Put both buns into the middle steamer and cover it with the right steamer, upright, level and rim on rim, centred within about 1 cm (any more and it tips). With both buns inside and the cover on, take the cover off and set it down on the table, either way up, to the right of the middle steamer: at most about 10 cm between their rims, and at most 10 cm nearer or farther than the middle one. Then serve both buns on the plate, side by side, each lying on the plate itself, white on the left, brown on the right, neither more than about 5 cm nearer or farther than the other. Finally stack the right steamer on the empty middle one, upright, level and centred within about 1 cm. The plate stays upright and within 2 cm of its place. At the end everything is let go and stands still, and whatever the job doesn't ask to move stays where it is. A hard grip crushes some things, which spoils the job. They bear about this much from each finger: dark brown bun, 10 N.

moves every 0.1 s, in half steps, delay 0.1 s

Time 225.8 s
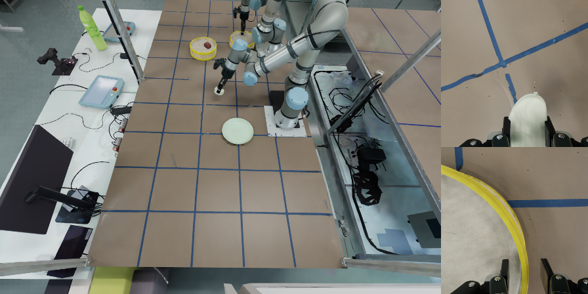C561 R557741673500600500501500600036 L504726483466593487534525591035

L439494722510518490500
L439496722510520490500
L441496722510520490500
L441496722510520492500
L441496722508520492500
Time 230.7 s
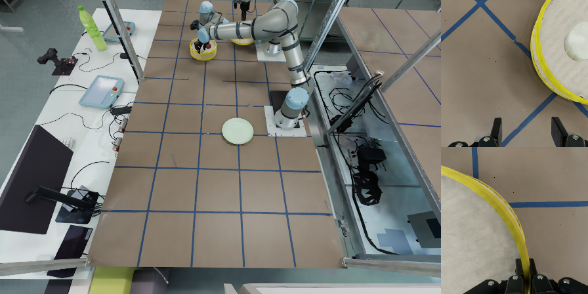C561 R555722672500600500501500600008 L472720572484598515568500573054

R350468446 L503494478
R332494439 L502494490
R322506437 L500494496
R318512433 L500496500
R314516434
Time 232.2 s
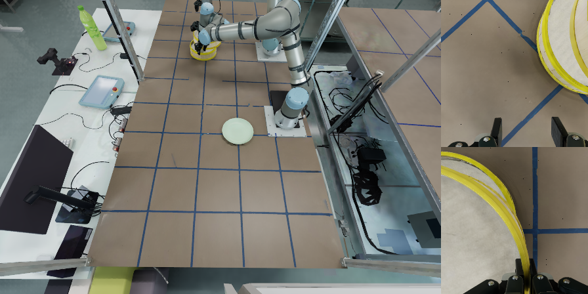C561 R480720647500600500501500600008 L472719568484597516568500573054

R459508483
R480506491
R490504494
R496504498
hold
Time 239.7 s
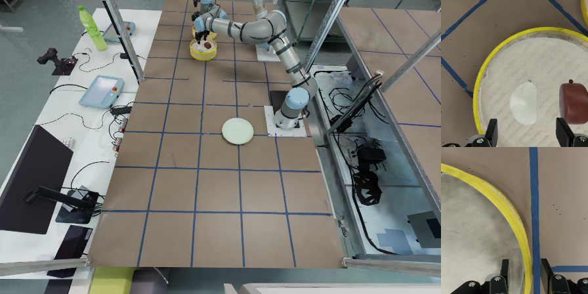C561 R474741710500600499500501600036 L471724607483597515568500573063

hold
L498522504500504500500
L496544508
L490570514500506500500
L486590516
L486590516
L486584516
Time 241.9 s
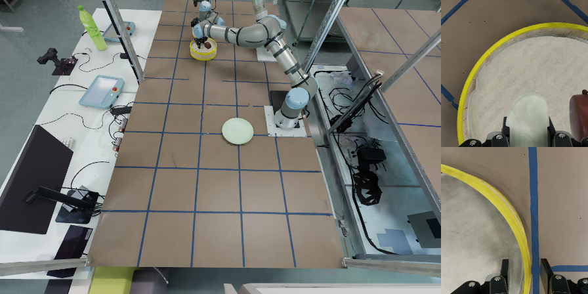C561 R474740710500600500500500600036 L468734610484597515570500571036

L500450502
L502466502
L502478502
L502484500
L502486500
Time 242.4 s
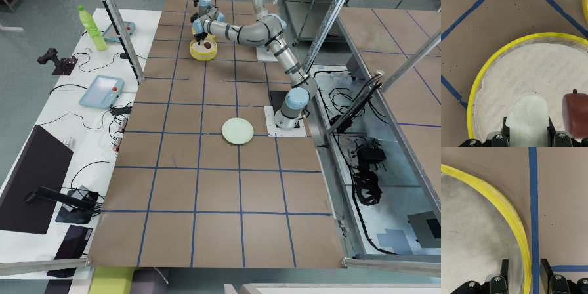C561 R474740710500600500501500600036 L468728610484597515570500571036

L502488500
L502490500
L502494502
hold
hold
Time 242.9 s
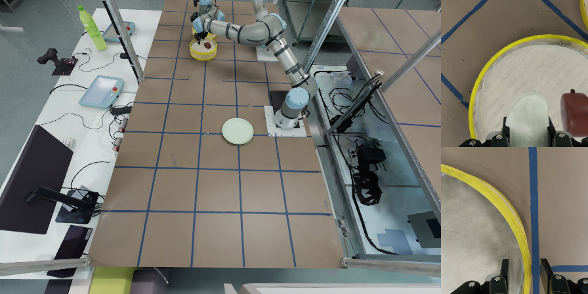C561 R474741710500600500501500600036 L468726610484597516570501571036

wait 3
L509502468500496500500
L518504437500492498500
L535504387500488498500
L547502345500482500500
L559502316500480500500
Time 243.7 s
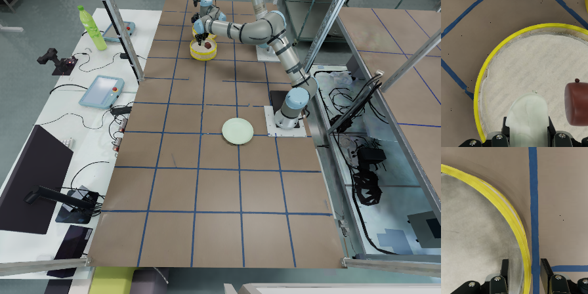C561 R474741710500600500501500600036 L470727604484597515569500573036

L566502298500478500500
L570504290500476500500
L572504286500476500500
L574504284500476500500
L574504284500476500500
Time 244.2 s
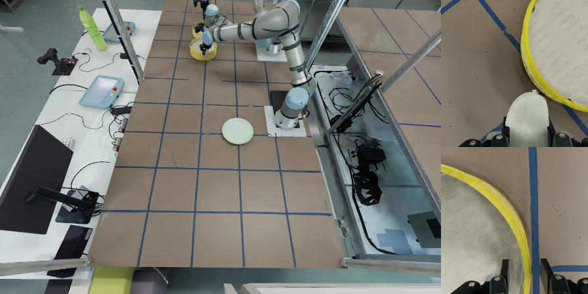C561 R474741710500600500501500600036 L479727575482597513560500580036

L573504282500476500500
L574506284500476500500
L574506284500476500500
L574506284500476500500
L574506284500476500500
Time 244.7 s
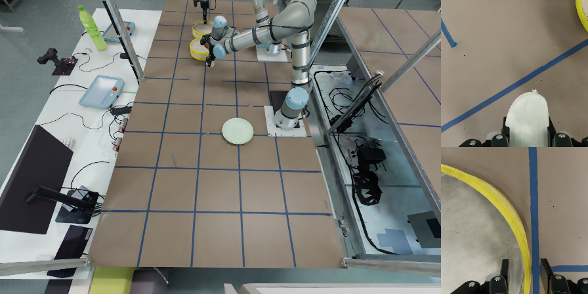C561 R474741710500600500501500600036 L490727542480597511550501587036

L574504286500476500500
L574504286502476500500
L574504286502476500500
L574506286502476500500
L576506286500476500500
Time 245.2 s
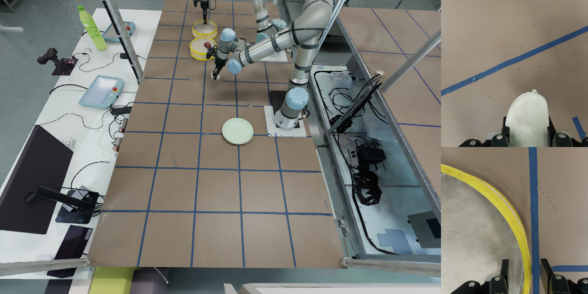C561 R474741710500600500501500600036 L501727510479597509539500592036

L576506288500476500500
L576506288500476500500
L576506288500476500500
L576506288500476500500
L576506288500476498500
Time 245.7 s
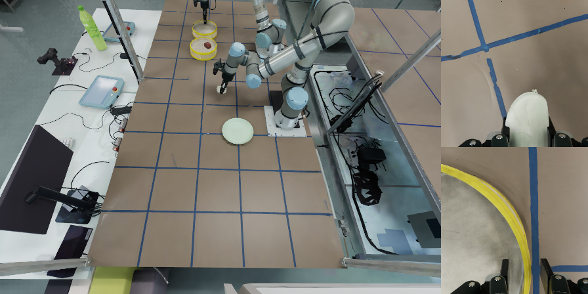C561 R474741710500600500501500600036 L511727477478597506527500596036

L576506290500476498500
L576506290500476500500
L576506290500476500500
L576506290500476500500
L576506290500476500500
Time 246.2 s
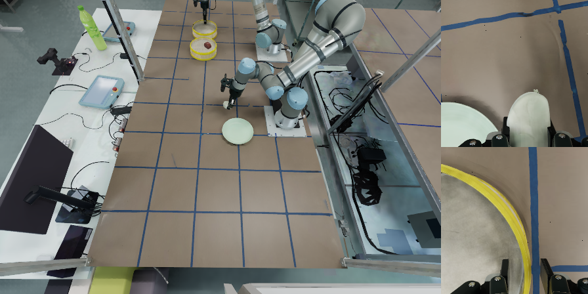C561 R474741710500600500501500600036 L522727445477597503515501599036

L576510292502476500500
L576512294502476500500
L563548332502482500500
L550582370500486500500
L534600417500492500500
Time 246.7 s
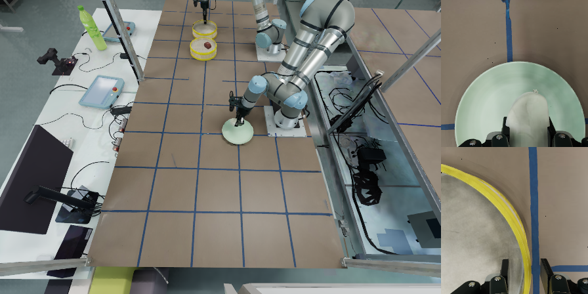C561 R474741710500600500501500600036 L532730414477597500503500600036

L521608453
L513594478
L508580490
L506556498502498500519
L504536500502500500519
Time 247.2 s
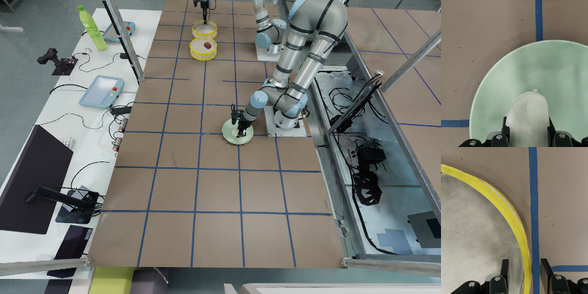C561 R474741710500600500501500600036 L535743406477597500501501600036

L502520502502500500519
L502512502500500500519
L502506502500500500510
L502504502
L502504502
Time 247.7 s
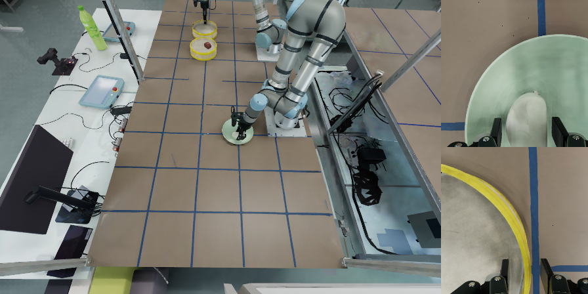C561 R474741710500600500501500600036 L535747406477597500501500600055

hold
hold
hold
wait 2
L500466498
L500434498
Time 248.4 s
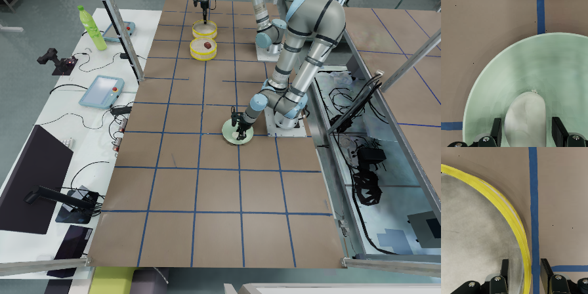C561 R474741710500600500501500600036 L536747406477597500501500600055

L498384500500504500500
L498344502500508500500
L487344548500514500500
L479358595500516500500
L466398647500518500500
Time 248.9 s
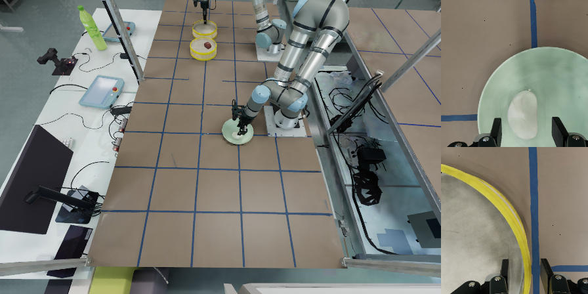C561 R474741710500600500501500600036 L535731407477597501503500600055

L459436683500520500500
L454466703500520500500
L452484716500520500500
L451492722500520500500
L449498726500520500500
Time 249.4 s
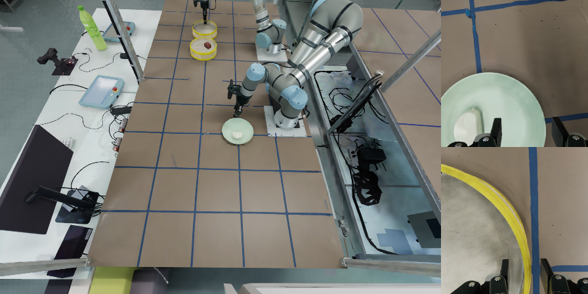C561 R474741710500600500501500600036 L529721433478597503513500599055

L449498728500520502500
L449500728500520502500
L449500728500520502500
L449502730500520500500
L449502730500520500500
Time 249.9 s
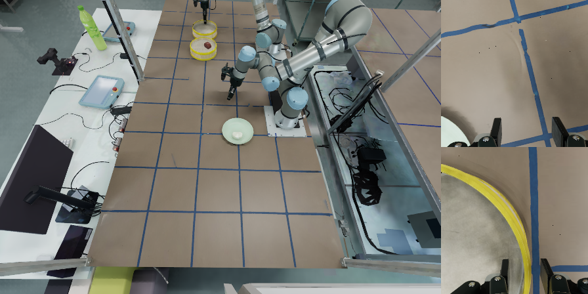C561 R474741710500600500501500600036 L521721467478597505523500597055

L449502730500520500500
L449502730500520500500
L449502732500520502500
L449504732500520502500
L451504732500520502500
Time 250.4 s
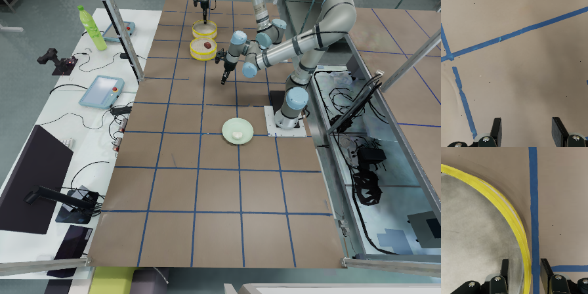C561 R474741710500600500501500600036 L513722501479597508533500594055

L451504732500522500500
L451504730500522500500
L451504730500522500500
L451504730500520500500
L451504730500520500500
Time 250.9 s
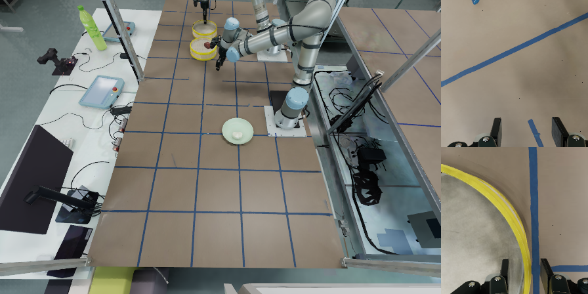C561 R474741710500600500501500600036 L504722535480597510544500590055

L451504730500520500500
L451504730500520500500
L451504730500520500500
L451504728500520500500
L451504728500520500500
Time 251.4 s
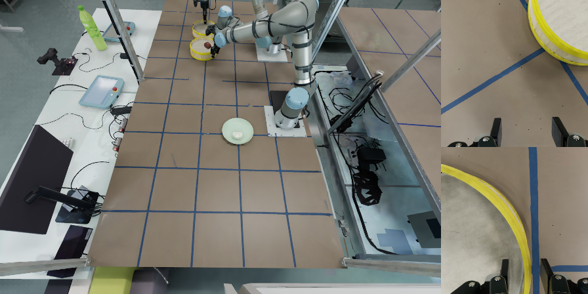C561 R474741710500600500501500600036 L496723569481597512553500585055

L453504728500520500500
L453504728500520500500
L456504711500518500500
L460504695500518500500
L471504657500514500500
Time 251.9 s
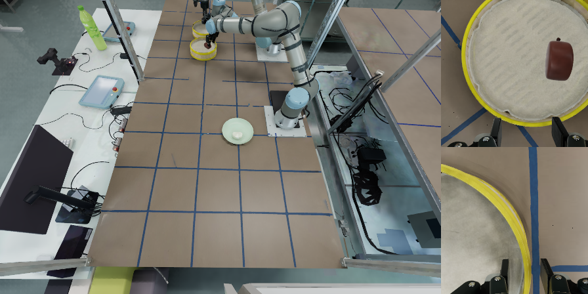C561 R474741710500600500501500600036 L488723603482597514561500579055

L478502623500512500500
L488502582500508500500
L494502550
L499502528
L500502514
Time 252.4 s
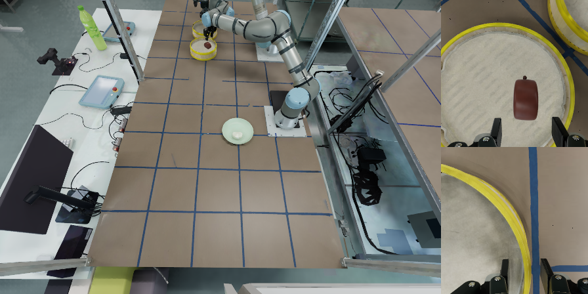C561 R474741710500600500501500600036 L484723620483597515565500576055

L502500508
L502500504
hold
hold
hold
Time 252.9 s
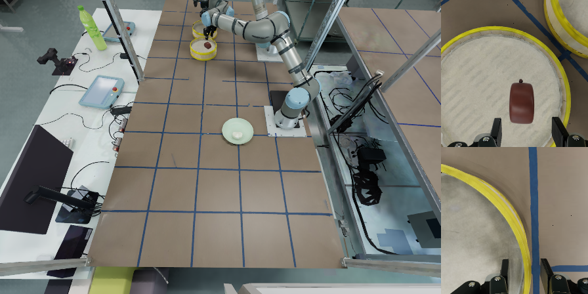C561 R474741710500600500501500600036 L484723621483597515565500576055

hold
L496522500500502500500
L490542502500506500500
L484568508
L480592511
L478594511
L480590511
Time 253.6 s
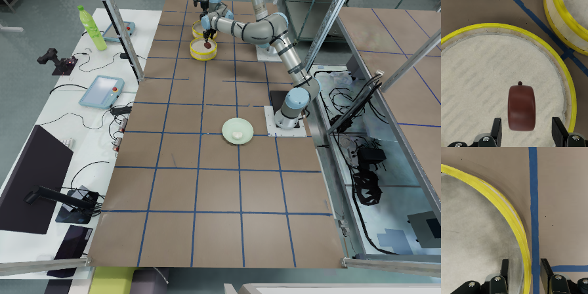C561 R474741710500600500501500600036 L483730622483597515567500574055

L482572509
L484558506
L488540504500500500477
L490524502500500500477
L494514500500500500477
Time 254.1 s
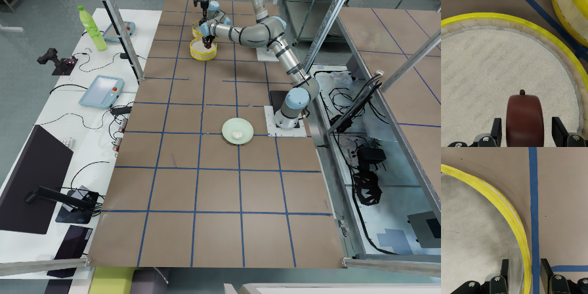C561 R474741710500600500501500600036 L482741624483597515568500574055

L494506500
L496504500500500500486
L496502500
L496482498
L498464498
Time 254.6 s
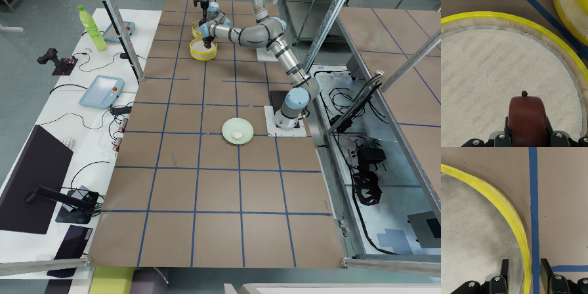C561 R474741710500600500501500600036 L481742624483597515568500573032

L498434498
L500408500
L498404502
L500412500
L500432500
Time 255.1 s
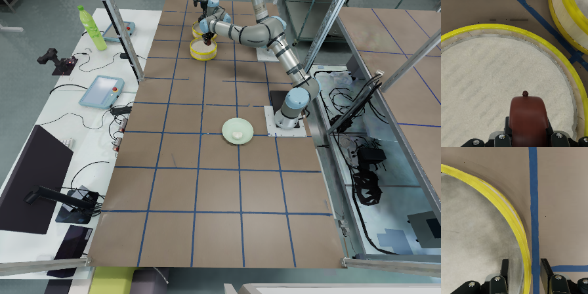C561 R474741710500600500501500600036 L481734624484598515568500574032

L500450500
L500466500
L500476500
L500484500
L500486500
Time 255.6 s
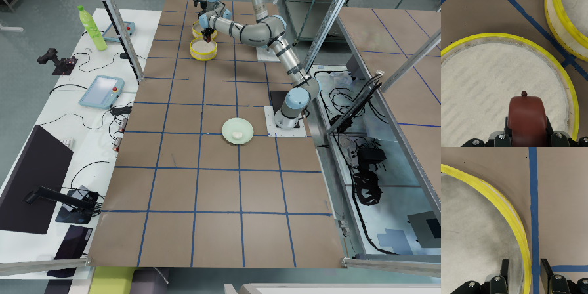C561 R474741710500600500501500600036 L481728624484598515568500574032

L500490500
L500492500
hold
hold
hold
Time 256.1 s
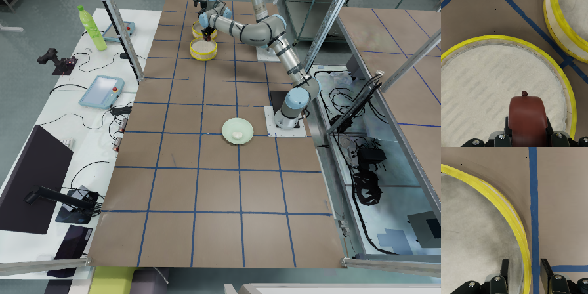C561 R474741710500600500501500600036 L481726624483597515568500574032

hold
L500504500
L500504500
L500504500
L500504500
L500504500
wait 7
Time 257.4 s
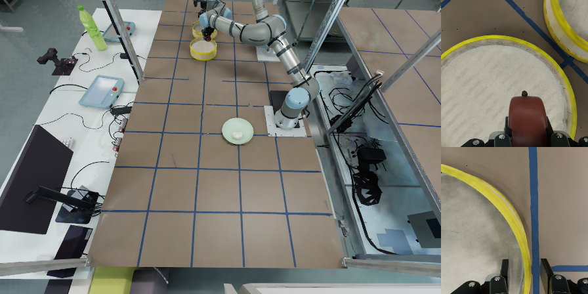C561 R474741710500600500500500600036 L481727624483597515568500574032

hold
L509500468500496500500
L518500435500492500500
L533496383500488500500
L543490343500484502500
L552492310500480502500
L558494292500478502500
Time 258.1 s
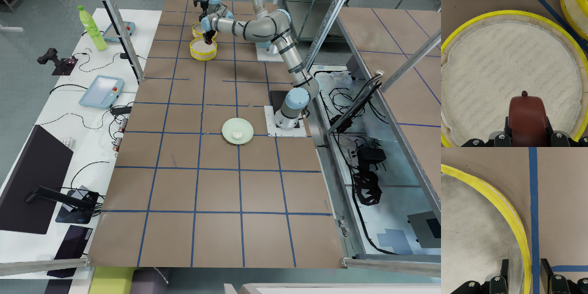C561 R474741710500600500500500600036 L484728612483598514564500576032

L561494282502476502500
L563496278502476502500
L563496278502476500500
L563496276500476500500
L563496278500476500500
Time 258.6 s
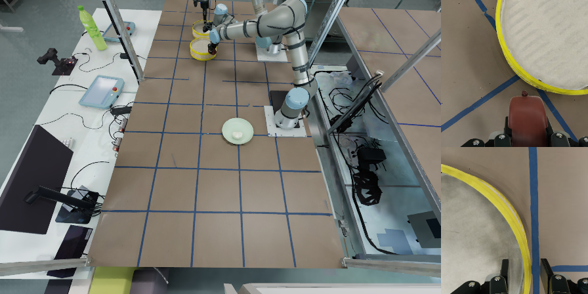C561 R474741710500600500500500600036 L493728580481597512555500584032

L565496278500476500500
L565498278500476502500
L563498278500476502500
L563498278500476502500
L563498278500478502500
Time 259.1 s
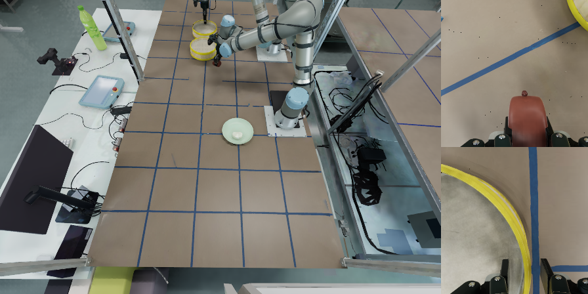C561 R474741710500600500500500600036 L502728546480598509544500590032

L563498278500478500500
L563498280500478500500
L563500280502476500500
L563500280502476500500
L565500280500476502500
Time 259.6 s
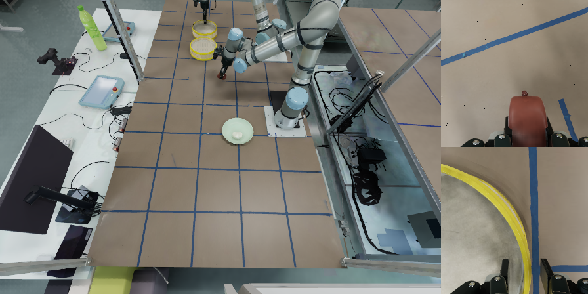C561 R474741710500600500500500600036 L511728512479598507532500595032

L565500280500476502500
L565500280500476502500
L563500280500476502500
L565502280500476500500
L565502282500478500500
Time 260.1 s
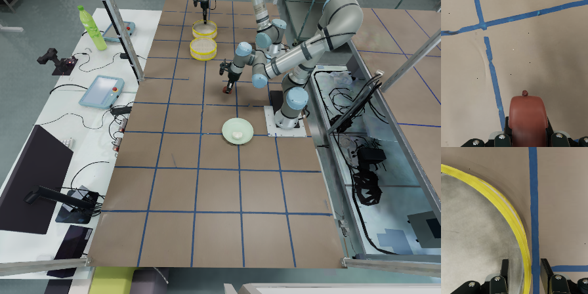C561 R474741710500600500500500600036 L520728478478597504520500598032

L565502282500478500500
L565502282500478500500
L563504282500476500500
L564506284500476500500
L553542320500480500500
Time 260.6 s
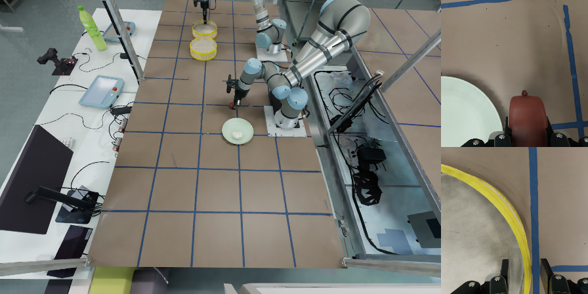C561 R474741710500600500500500600036 L530728444478598502508500600032

L544576357500486502500
L529596407500492502500
L518604445
L511592472
L506578488
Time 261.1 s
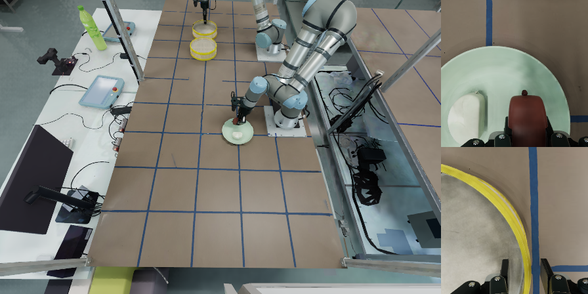C561 R474741710500600500500500600036 L535739424477597500501500600032

L504554496500500500516
L502534498500500500516
L500518500500500500516
L500508500500500500516
L500502500500500500508
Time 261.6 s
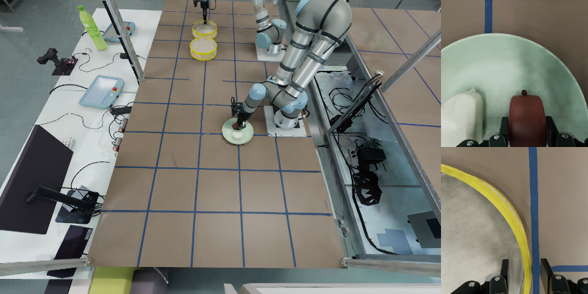C561 R474741710500600500500500600036 L536747423477597500500500600044

hold
hold
hold
R500500500500500500464 L500474500
R500498500500500500464 L500448500
R500498500500500500464 L498408498500500500540
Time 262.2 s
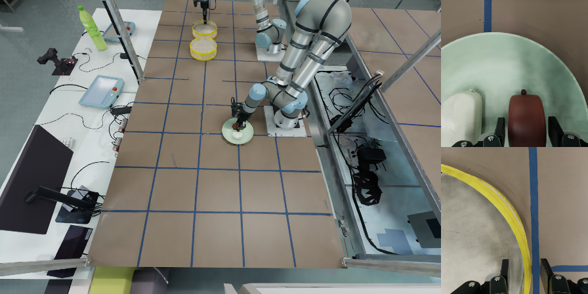C561 R474741710500600500500500600036 L536746423477597501500500600048

L498378498498500500540
R500496500500500500479 L500368498498500500540
R500496500500500500492 L500366500498500500540
R500466500500500500492 L502388502500500500532
R500436500500500500492 L502408502500500500517
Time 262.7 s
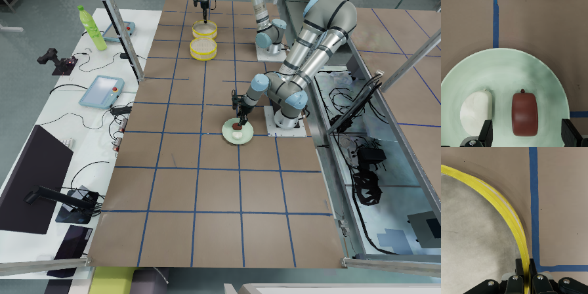C561 R474740710500600499501501600008 L536730423478597500500500600080

R498392500 L502438502
R498360502 L500462500
R499350478 L500478500
R501350454 L500488498
R499392408 L498494498
